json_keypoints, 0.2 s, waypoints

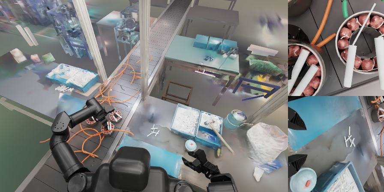R 225 -337 155, 54 45 -71, 64 -77 0, 51. L 469 318 33, 0 0 -100, -67 -74 0, 30. Camera -53 -64 1149, 62 4 -78, 7 -100 0
{"right": {"points": [159.8, -391.1, 240.0, 202.0, -309.2, 155.3, 247.9, -363.8, 155.3]}, "left": {"points": [469.3, 317.5, 152.9, 452.1, 299.0, 32.9, 485.7, 336.2, 32.8]}}

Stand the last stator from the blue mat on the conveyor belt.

{"right": {"points": [161.4, -391.6, 240.5, 202.5, -309.4, 155.4, 249.1, -364.5, 155.2]}, "left": {"points": [469.6, 317.6, 141.6, 462.3, 310.3, 21.6, 475.7, 325.2, 21.5]}}
